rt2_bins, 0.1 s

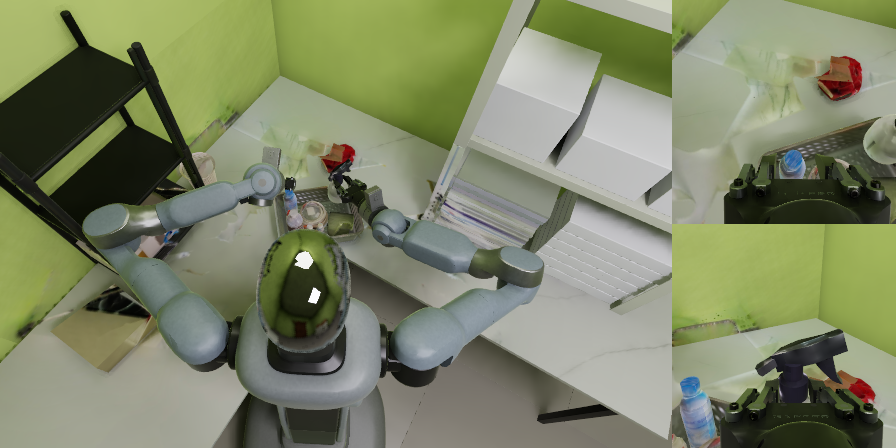R 610 -36 194, 78 52 -35, 55 -83 0, 31. L 556 132 229, 57 -5 -82, -9 -100 0, 43. Camera -179 -41 1287, 49 0 -87, 5 -100 2

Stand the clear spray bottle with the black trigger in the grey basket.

0 128 128 120 128 128 128 255 128 128 128 128 128 128 147
